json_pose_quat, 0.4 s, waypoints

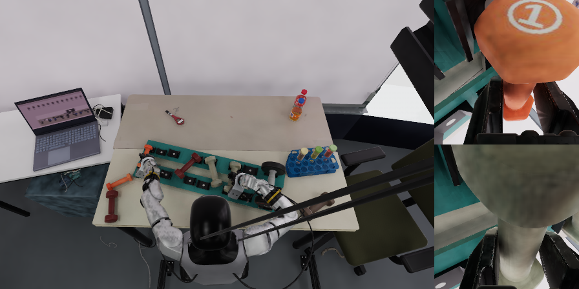R 333 -96 59, 52 34 -78, 19 85 49, 32. L 466 338 61, 72 40 -56, 10 74 66, 24. Camera -126 -12 1092, 53 -2 -85, -4 -100 -1
{"right": {"position": [0.333, -0.096, 0.059], "rotation": [0.241, 0.160, 0.931, 0.224], "gripper": 0.032}, "left": {"position": [0.466, 0.338, 0.061], "rotation": [0.353, 0.185, 0.865, 0.306], "gripper": 0.024}}

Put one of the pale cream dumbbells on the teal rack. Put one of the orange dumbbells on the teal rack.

{"right": {"position": [0.329, -0.098, 0.056], "rotation": [0.234, 0.161, 0.933, 0.223], "gripper": 0.047}, "left": {"position": [0.463, 0.338, 0.059], "rotation": [0.351, 0.189, 0.865, 0.306], "gripper": 0.039}}
